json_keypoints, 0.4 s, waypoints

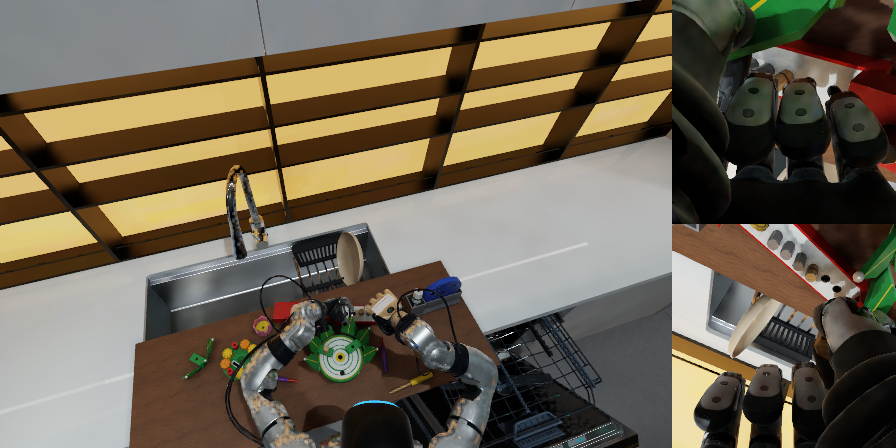R 305 -38 215, 6 3 -100, -78 -62 -6, 13, tips 15 -93 141, 11 -116 139, 12 -90 92, 28 -90 92, 44 -95 87. L 335 32 127, -48 -60 -64, 87 -27 -41, 4, tips -4 104 130, -7 119 129, 0 97 84, 14 99 85, 28 102 82. Camera -56 61 1038, 63 1 -78, 1 -100 -1
{"right": {"points": [297.8, -41.7, 334.4, 317.4, -27.6, 215.7, 291.7, -48.0, 213.6], "thumb": [14.5, -93.3, 141.1], "index": [11.1, -116.4, 138.9], "middle": [11.7, -90.4, 92.2], "ring": [28.1, -90.2, 92.3], "little": [43.8, -94.5, 87.3]}, "left": {"points": [392.7, 103.5, 203.8, 344.9, 28.7, 122.2, 324.3, 35.1, 131.8], "thumb": [-4.4, 104.2, 129.8], "index": [-6.9, 118.8, 129.2], "middle": [0.2, 97.0, 84.1], "ring": [13.6, 98.6, 84.7], "little": [28.4, 101.7, 81.8]}}

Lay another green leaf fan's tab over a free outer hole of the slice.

{"right": {"points": [268.8, -23.7, 311.7, 285.0, -0.5, 194.4, 267.2, -19.3, 191.1], "thumb": [14.3, -92.5, 141.5], "index": [11.1, -116.5, 139.0]}, "left": {"points": [392.8, 103.9, 203.3, 343.3, 29.1, 123.0, 325.9, 34.5, 131.1], "thumb": [-4.6, 103.6, 130.2], "index": [-7.0, 119.2, 129.4]}}
